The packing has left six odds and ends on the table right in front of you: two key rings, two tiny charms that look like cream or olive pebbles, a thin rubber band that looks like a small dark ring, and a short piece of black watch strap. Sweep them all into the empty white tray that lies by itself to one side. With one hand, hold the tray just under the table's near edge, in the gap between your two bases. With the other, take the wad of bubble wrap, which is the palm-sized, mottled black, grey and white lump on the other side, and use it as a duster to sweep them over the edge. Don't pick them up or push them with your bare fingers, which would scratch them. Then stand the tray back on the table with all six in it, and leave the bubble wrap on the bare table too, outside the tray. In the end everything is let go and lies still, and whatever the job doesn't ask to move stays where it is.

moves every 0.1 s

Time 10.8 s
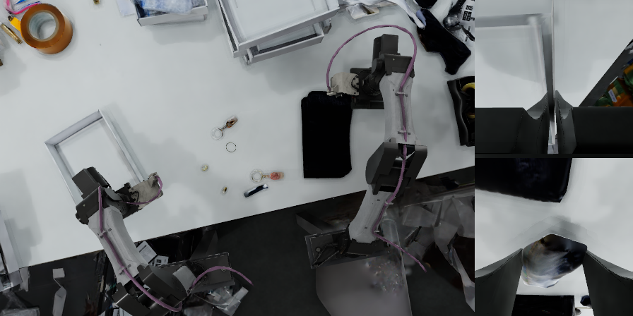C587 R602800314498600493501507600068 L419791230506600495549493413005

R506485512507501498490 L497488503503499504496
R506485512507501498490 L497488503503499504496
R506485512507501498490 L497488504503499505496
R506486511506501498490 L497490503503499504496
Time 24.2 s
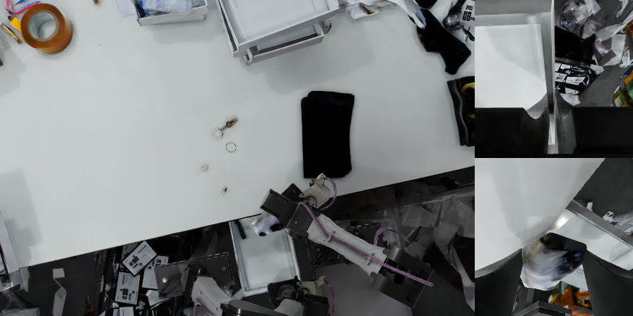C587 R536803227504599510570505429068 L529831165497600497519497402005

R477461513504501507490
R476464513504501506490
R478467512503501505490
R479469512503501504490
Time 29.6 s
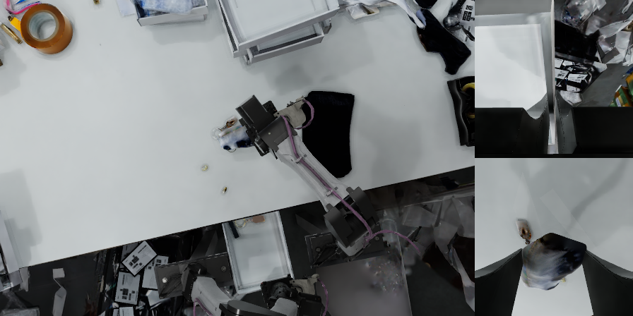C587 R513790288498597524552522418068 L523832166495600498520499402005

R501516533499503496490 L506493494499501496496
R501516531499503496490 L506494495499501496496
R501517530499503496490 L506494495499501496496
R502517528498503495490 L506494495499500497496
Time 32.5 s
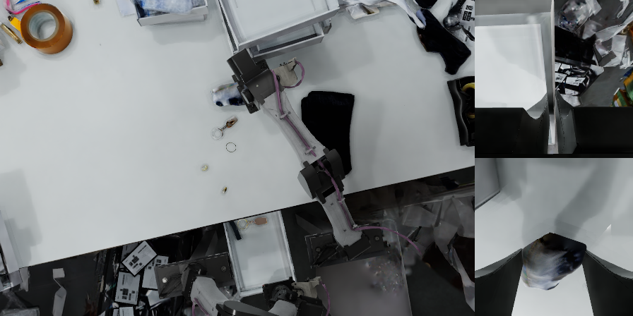C587 R508796317505596527544522413068 L525831164499600498520498402005

R501503498
R501502498
hold
R499498501
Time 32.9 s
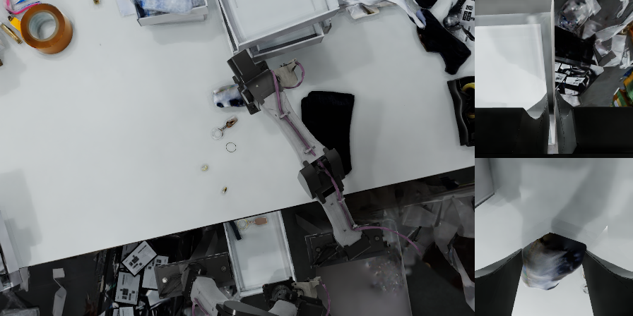C587 R509797316505596526544521413068 L525831164499600497520498402005

R499498501
R499498501
R499498501
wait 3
R499498501
hold
R499498501
hold
R499503497
R500509495
R502515489
R502511486
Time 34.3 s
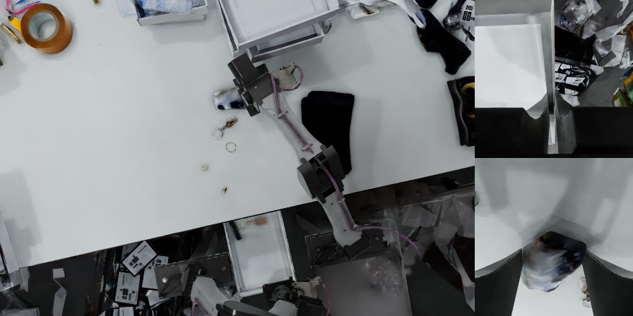C587 R509803316506597526544521413068 L525831164499600497520498402005

R500498481500494501490
R500499474498490499490
R497500468496483498490
R490502464495476498490
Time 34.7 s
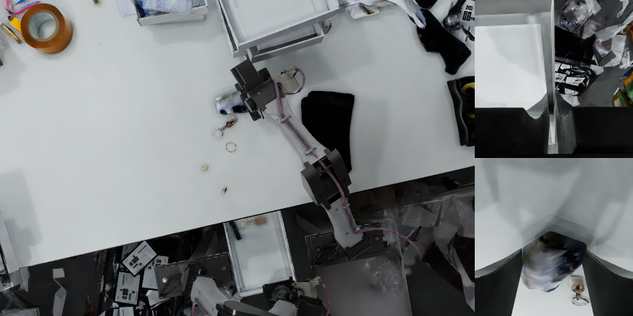C587 R510803312504596527550521416068 L525831164499600497520498402005

R487502459494472499490
R487502454494469499490
R490501448493469498490
R493502446493470498490
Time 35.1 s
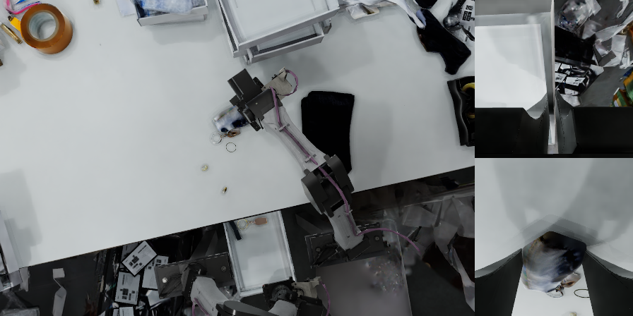C587 R508803302499597523569518430068 L525831164499600497520498402005

R496502446493473498490
R500504448493476498490
R504504450494480499490
R506504451494483499490
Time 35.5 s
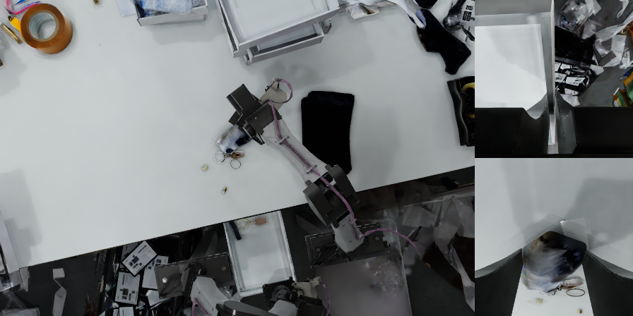C587 R509804290497598519582514444068 L525831164499600497520498402005

R508502452495487499490
R508503455495489500490
R509504457496491500490
R510505458496492500490
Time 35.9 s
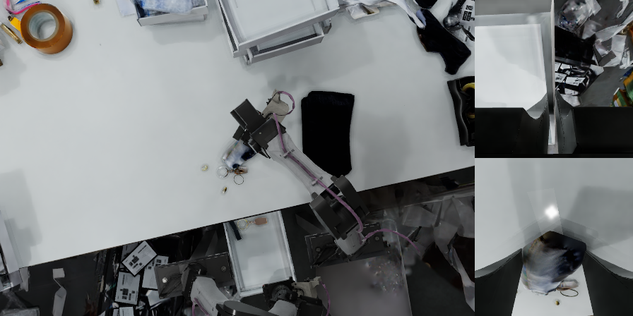C587 R512804280496598518586513451068 L525831164499600497520498402005

R512505456496493500490
R513504455496494500490
R515506455496496499490
R515507455496498500490
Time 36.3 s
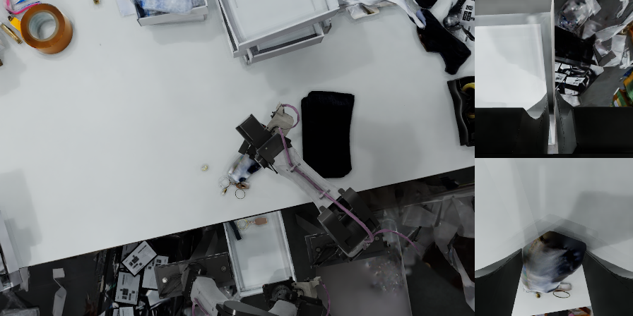C587 R516804271495598518588512453068 L525831164499600497520498402005

R515504452497499501490
R522502444496501500490
R520504449495503499490
R519502454497506500490
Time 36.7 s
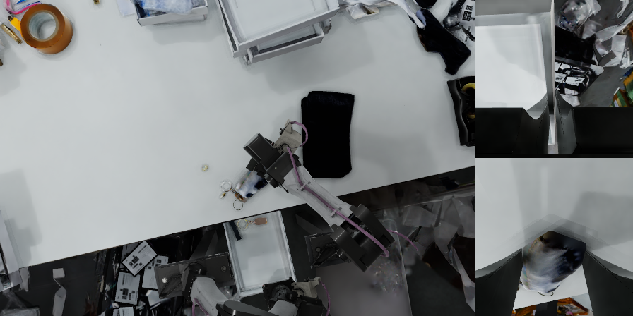C587 R522804258496599516587512452068 L525831164499600497520498402005

R519500456498508500490
R519501457498510500490
R519503459499512500490
R519504460500514500490
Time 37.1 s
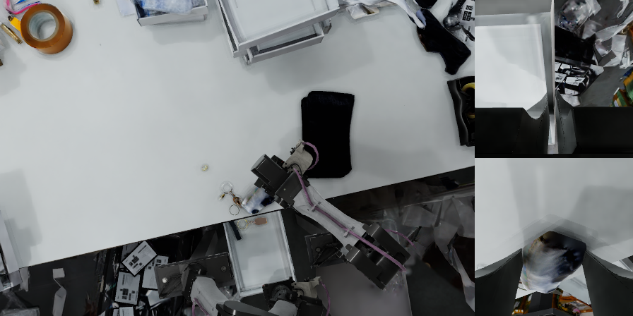C587 R527804245497599516583511445068 L525831164499600497520498402005

R518505461500514500490
R518507463500514500490
R516508462499511499490
R516510460498507498490
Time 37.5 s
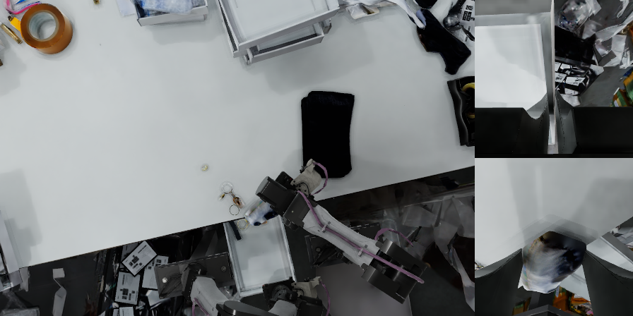C587 R531804235497598518577514437067 L525831164499600497520498402005

R512497471498505498490
R511485482498504498490
R502474495
R490467503502501504490
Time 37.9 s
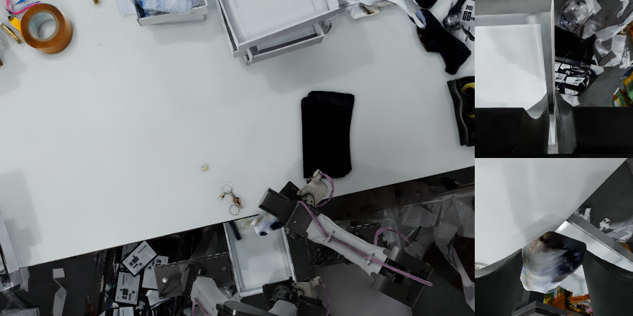C587 R535801229503599514575507434067 L525831164499600497520498402005

R480465508503500505490
R480468508503500504490
R481471507502500503490
R482474507
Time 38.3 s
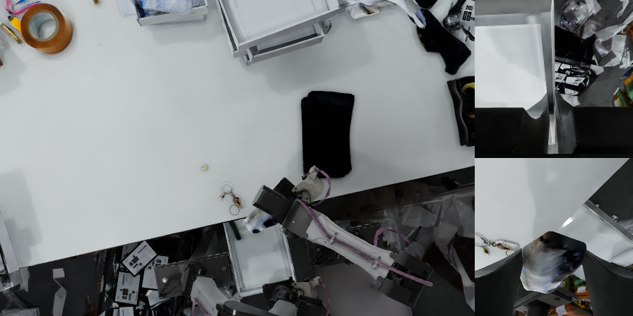C587 R529792232500599516574511434068 L525831164499600497520498402005

R488483504
R493492502
R498499499
R499502499
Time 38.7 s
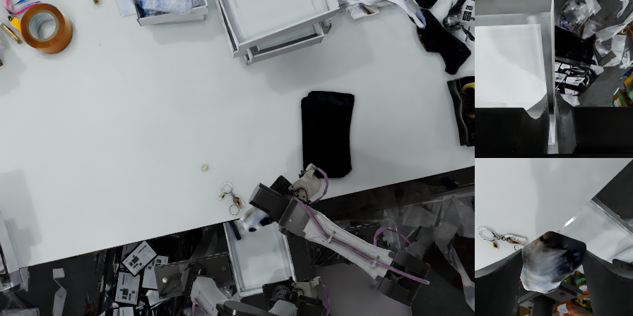C587 R527789233499599516574511434068 L525831164499600497520498402005

R500500500
R500500500
hold
hold
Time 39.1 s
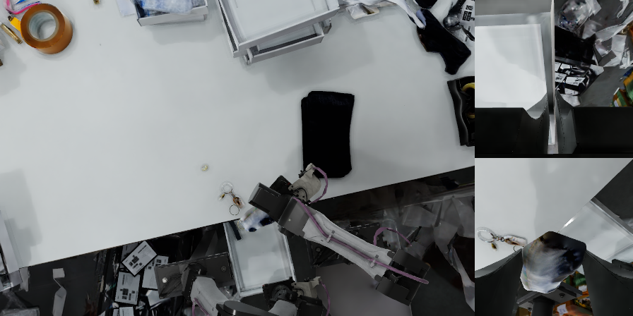C587 R527790233500599516574511434067 L525831164499600497520498402005

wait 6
R499498501
hold
hold
hold
hold
R490501509 L499500500
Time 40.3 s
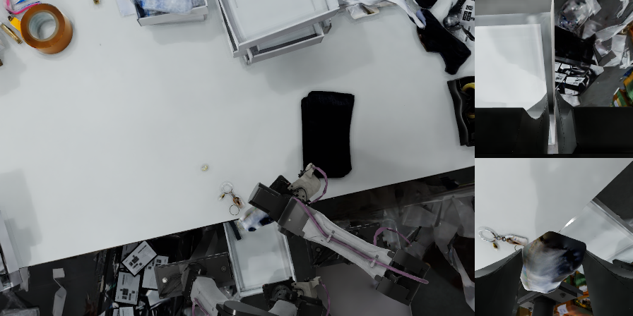C587 R526789233500599516574511434067 L525831164499600497520498402005

R480502519501498501490 L497500500
R474505526501497500490 L495500500
R473506529501497500490 L493500500
R473505530501496499490 L491500500
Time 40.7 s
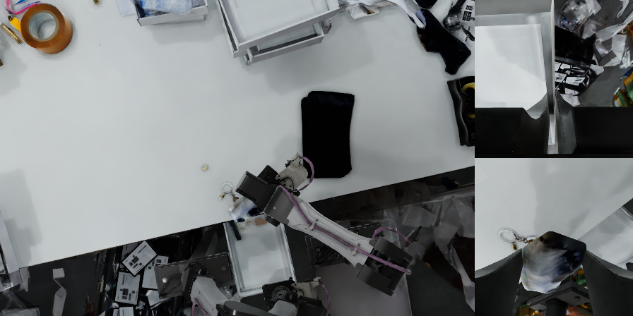C587 R517790241499599517576512436067 L525831164499600497520498402005

R473505530502496499490 L490500500
R474505530502496500490 L489499501
R475506530502496500490 L489499500
R476506529501496500490 L490498500
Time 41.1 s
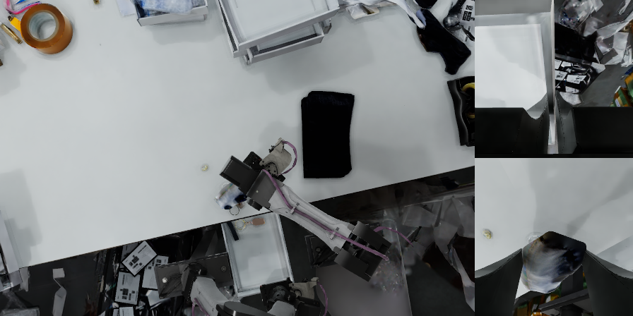C587 R508791250498598519578514439067 L523831164497600498520499402005

R476506528501496499490 L491498500
R478506527501497499490 L493497500
R479506526501497499490 L493496500500500498496
R482507524501497499490 L494495500
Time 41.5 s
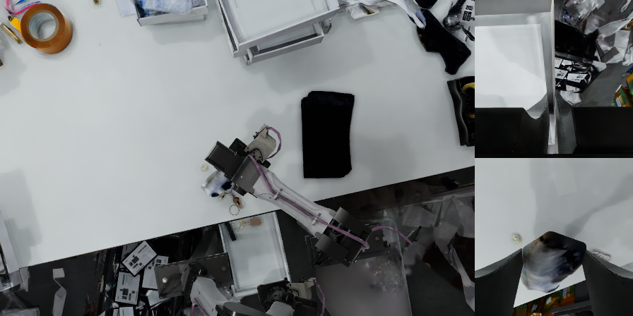C587 R498792259495598521579517441067 L521832163496600498520499402005

R483508523501497498490 L493495500
R485508522500497498490 L495496500
R485508522500498498490 L496496501
R487508520500498498490 L498496501
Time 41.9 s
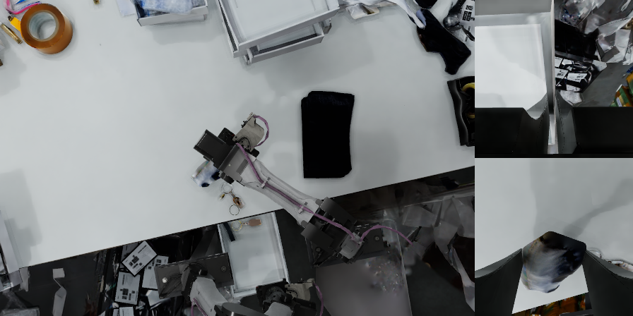C587 R490793266494597523581518444067 L520831163496600498520499402005

R487508519500498498490 L498496501
R488509518500498497490 L498496502
R488509519500498498490 L498496502
R490509518500498498490 L499497501
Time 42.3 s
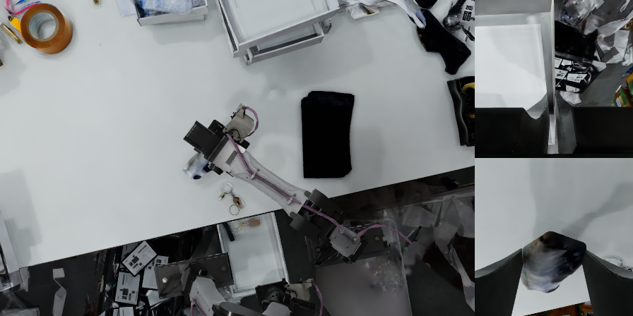C587 R484793272494597524582519446067 L520831163497600498520498402005

R491509517499498498490
R492509516499498497490
R492510515
R492510514
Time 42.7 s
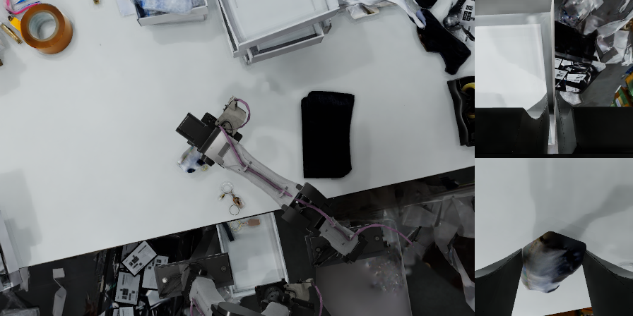C587 R480794277494597524583518447067 L519830163498600498520498402005

R493510514500499498490
R497509511
R499509509
R500509508
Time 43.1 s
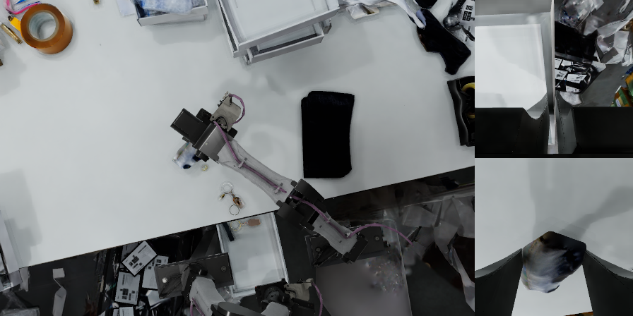C587 R476794280494597525583519448067 L519830163498600498520498402005

R500510509
R500510508499499498490
R500510508
R500510508
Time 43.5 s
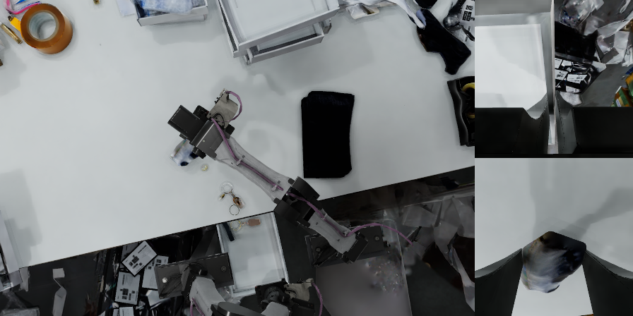C587 R474794282493596526583520449067 L519830163498600498520499402005

R501510506498499498490
R503511504498500497490
R505510503498500497490
R505510502
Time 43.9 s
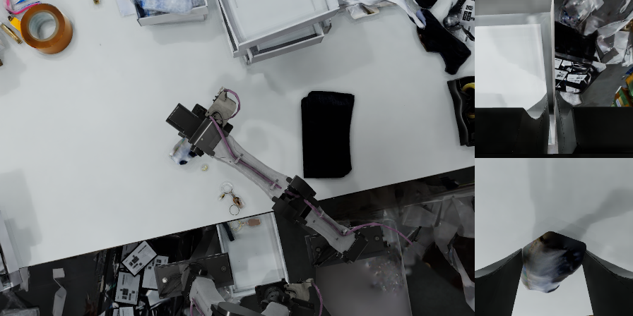C587 R474794283494596526584519449067 L519830163498600498520499402005

R505510502
R505510502
R505509502
R503506501
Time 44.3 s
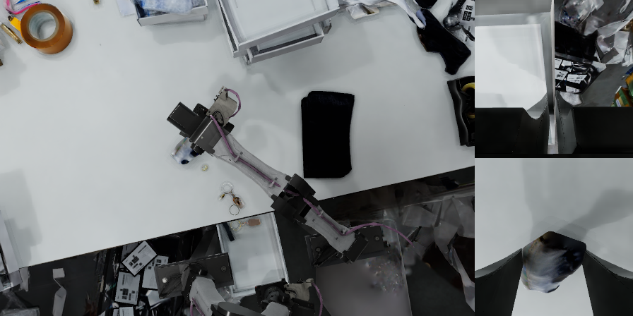C587 R475797283495597524584517449067 L519830163498600498520499402005

hold
hold
hold
hold
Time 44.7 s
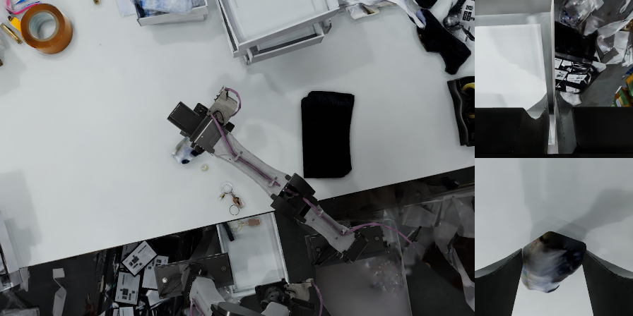C587 R475797283496597524584517449067 L519830163498600498520499402005

hold
R501503497
R503508496
R507515493
R508511491
R508501490501499502490
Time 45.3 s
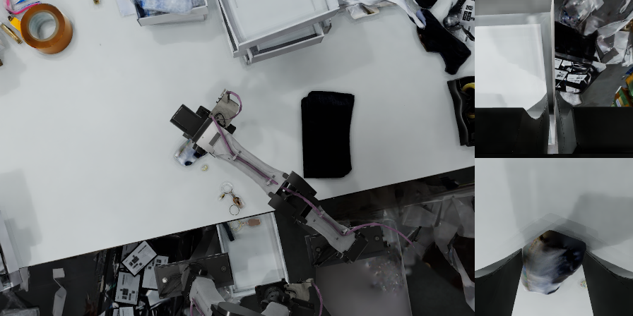C587 R476803282496597524584516448067 L519830163498600498520499402005

R510501487
R514501483499498499490
R517502479498497498490
R518504477498496498490
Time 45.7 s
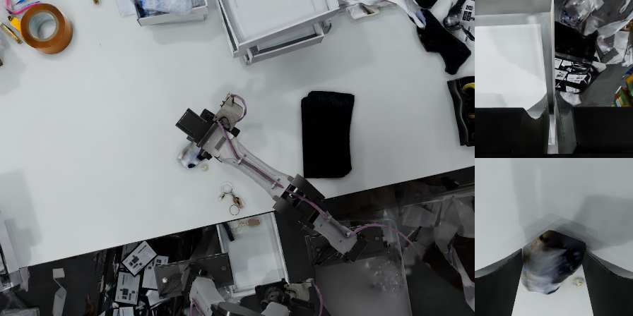C587 R479803280494597525584518449067 L519830163498600498520499402005

R519506475498495497490
R520505471497494497490
R520505468497493497490
R521505465496493496490
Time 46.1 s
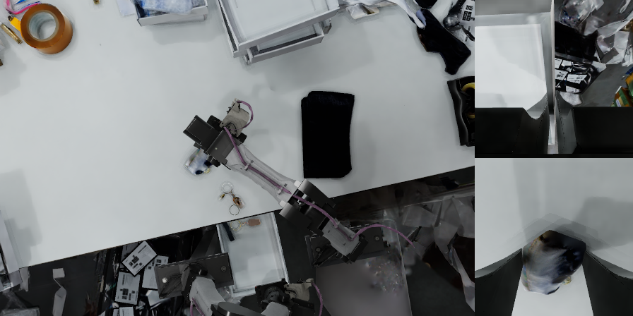C587 R485803275495597524586517452067 L519830163498600498520499402005

R521506464496493497490
R521508464496494497490
R523509463496494497490
R524510462495495497490
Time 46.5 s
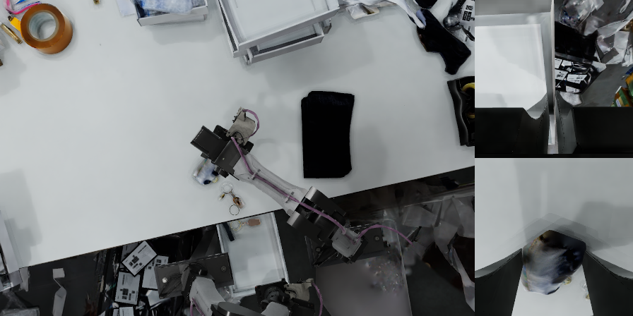C587 R490803268495597524588516455067 L519830163498600498520499402005

R527511461495495497490
R527512460495496497490
R529513459495497497490
R529514459495498497490
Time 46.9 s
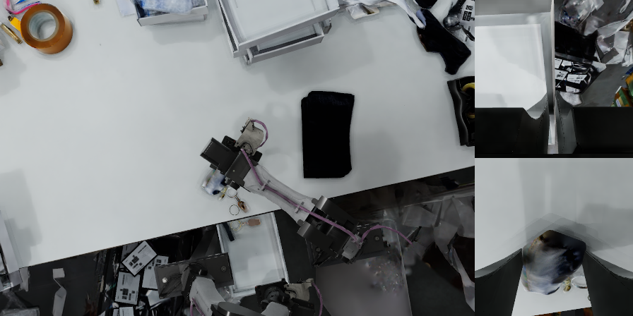C587 R496803261494597524589516457067 L519830163498600498520499402005

R531513458495499496490
R532512457495501496490
R533513457495502497490
R534512458496504497490
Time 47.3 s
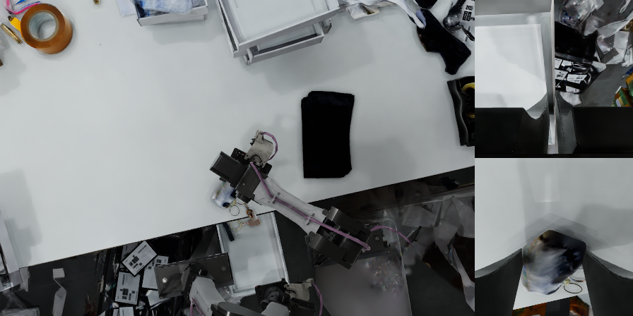C587 R503804253496597522589514457067 L519830163498600498520499402005

R534509454497504499490
R544506447496507498490
R538503451496507498490
R542503447497510499490
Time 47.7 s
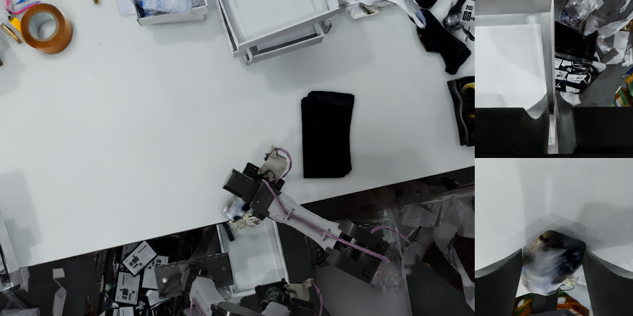C587 R512804242498598521588512454067 L519830163498600498520499402005

R534500455498510500490
R538497449499509501490
R530500458499507501490
R517488476500506502490
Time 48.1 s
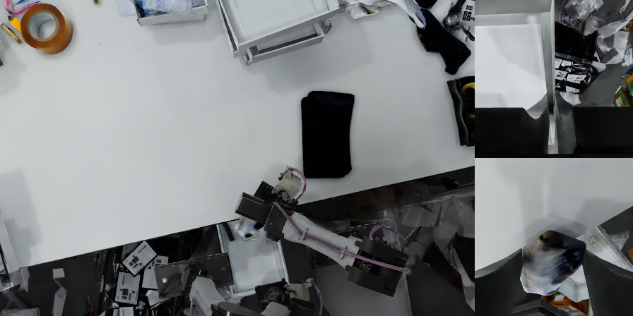C587 R522803228501598519586509450067 L520830163498600498520498402005

R509478489501505502490
R505470503501504503490
R500465511502501505490
R504471520501499505490
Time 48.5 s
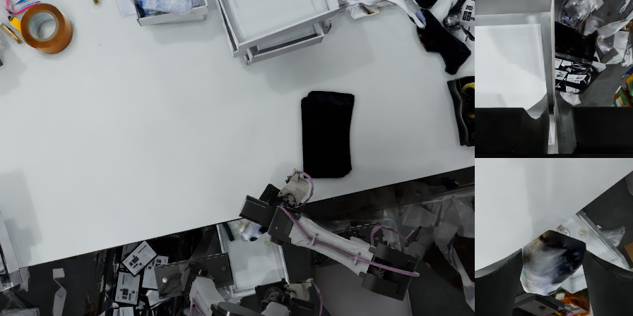C587 R525796228503598518585507447067 L520830163498600498520498402005

R512481525500496504490
R518488524499494502490
R519490521498491502490
R518490520498490503490
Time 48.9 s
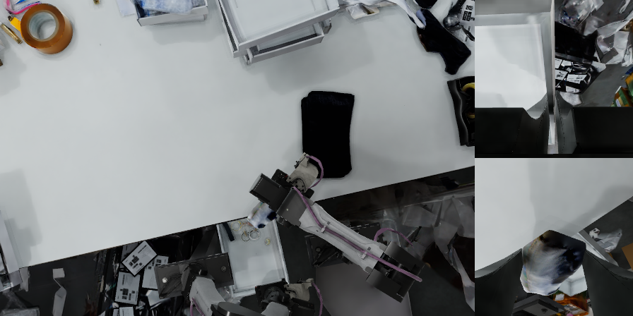C587 R532794238505598517585505448067 L520830163498600498520498402005

R517490521498490503490
R516489522498490503490
R516489523498490503490
R516492522498489503490
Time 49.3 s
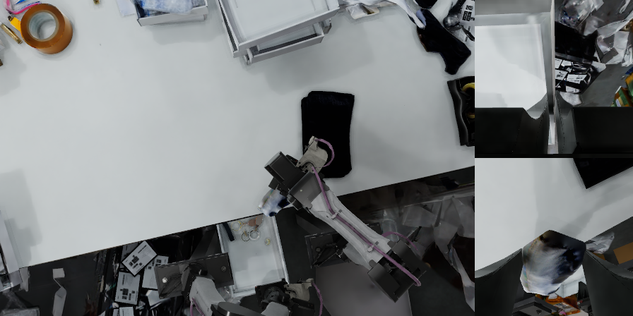C587 R539792248504599516588505452067 L520830163498600498520498402005

R515494518497490502490
R512497514497490502490
R508498511498492502490
R506499509498493502490
